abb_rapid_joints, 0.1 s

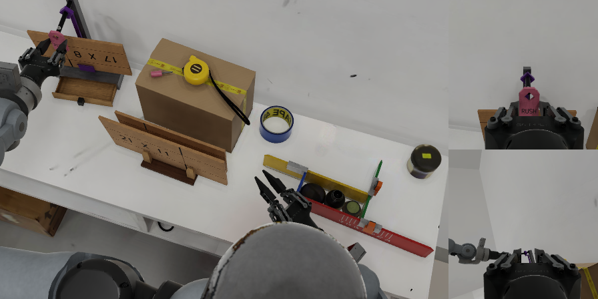R joints -68 59 -17 101 43 24 -27, 363 95 279, 44 83 33, 89 -37 -26, 23. L joints 144 -13 -78 -88 -87 -9 1, 533 659 272, 94 15 -32, 16 -99 1, 36. Camera -80 18 1300, 42 15 -90, 34 -94 0
T_ROB_R: MoveAbsJ [-67.7,58.8,-16.7,100.6,42.6,24.4,-27.1], vmax, fine, tool0;
T_ROB_R: g_MoveTo 23.3;
T_ROB_L: MoveAbsJ [143.9,-13.1,-78.2,-87.9,-87.1,-8.9,1.1], vmax, fine, tool0;
T_ROB_L: g_MoveTo 35.6;

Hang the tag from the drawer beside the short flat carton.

T_ROB_R: g_MoveTo 23.8;
T_ROB_L: MoveAbsJ [143.8,-12.4,-78.0,-87.4,-87.6,-9.0,1.0], vmax, fine, tool0;
T_ROB_L: g_MoveTo 0.0;
